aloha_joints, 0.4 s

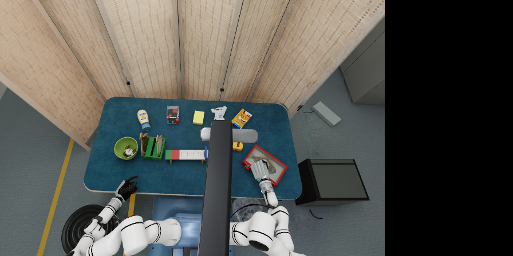R joints -28 -102 68 -103 -21 -4 -166, 337 -402 93, 16 -32 -93, 91 41 2, 19, tips -30 83 133, -35 117 132, -30 80 72, -46 84 67, -64 89 60. L joints 26 -81 -47 -84 -7 -33 18, 256 331 138, 64 -58 50, 67 11 -74, 52, tips 35 68 137, 39 135 135, 32 81 72, 49 85 65, 66 90 57. Camera 4 31 1297, 45 -1 -89, 2 -100 2
[0.453, -1.416, -0.823, -1.474, -0.131, -0.578, 0.316, 0.55, 0.035, 0.068, 0.137, 0.039, 0.135, 0.135, 0.032, 0.081, 0.072, 0.049, 0.085, 0.065, 0.066, 0.090, 0.057, -0.485, -1.786, 1.188, -1.799, -0.370, -0.074, -2.893, 0.20, -0.030, 0.083, 0.133, -0.035, 0.117, 0.132, -0.030, 0.080, 0.072, -0.046, 0.084, 0.067, -0.064, 0.089, 0.060]

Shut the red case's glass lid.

[0.453, -1.416, -0.823, -1.474, -0.131, -0.578, 0.316, 0.63, 0.035, 0.068, 0.137, 0.039, 0.134, 0.135, 0.032, 0.081, 0.071, 0.049, 0.085, 0.065, 0.065, 0.090, 0.057, -0.509, -1.861, 1.203, -1.740, -0.402, -0.145, -2.939, 0.00, -0.030, 0.083, 0.133, -0.034, 0.117, 0.132, -0.030, 0.080, 0.072, -0.046, 0.084, 0.067, -0.064, 0.089, 0.060]
